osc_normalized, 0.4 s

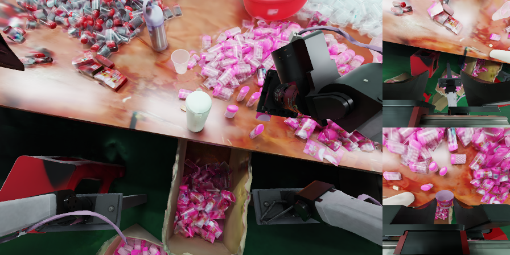R 265 -225 142, 57 -13 -81, -21 -98 0, 43. L 276 356 310, 48 -2 -88, -2 -100 1, 87. Camera 52 1 558, 34 -2 -94, -3 -100 1

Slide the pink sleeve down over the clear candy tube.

[0.091, 0.232, -0.031, -0.175, -0.404, 0.091, 0.26, 0.000, 0.000, 0.000, 0.000, 0.000, 0.000, -1.00]
